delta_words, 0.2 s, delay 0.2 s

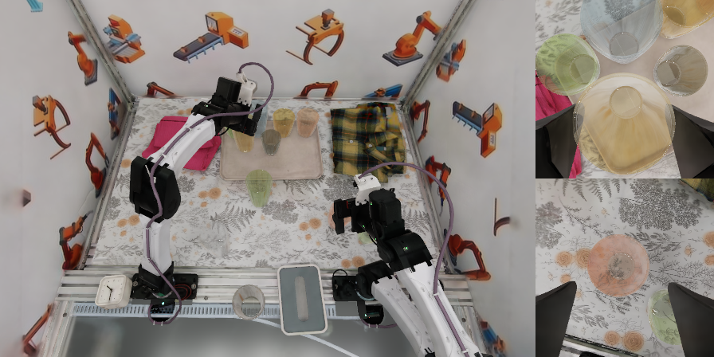R 247 803 324, -20 64 74, 97 1 26, 95. L -78 784 640, 32 69 64, 90 0 -44, 83. Camera 946, 0 88 48, 100 0 0

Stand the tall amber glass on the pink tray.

R left 3 up 2 tipaway 1 ccw 2 open 1 L left 1 down 2 away 3 ccw 1 close 41
